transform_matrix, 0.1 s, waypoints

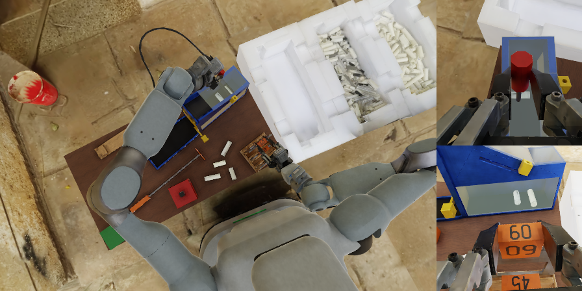R 319 -148 376, 85 23 -48, 27 -96 0, 40. L 605 -94 447, 18 -56 -81, -95 -31 1, 18. Camera 275 58 1493, 8 -4 -100, -38 -92 0
right matrix: 0.461 0.268 0.846 0.319 0.132 -0.963 0.234 -0.148 0.877 0.004 -0.480 0.376; gripper: 0.040
left matrix: 0.253 -0.951 0.178 0.605 -0.769 -0.309 -0.560 -0.094 0.587 0.005 -0.809 0.447; gripper: 0.018

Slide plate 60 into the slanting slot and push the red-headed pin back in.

right matrix: 0.460 0.270 0.846 0.319 0.131 -0.963 0.236 -0.146 0.878 0.002 -0.478 0.376; gripper: 0.000
left matrix: 0.252 -0.951 0.180 0.605 -0.768 -0.309 -0.560 -0.094 0.588 0.003 -0.809 0.448; gripper: 0.000
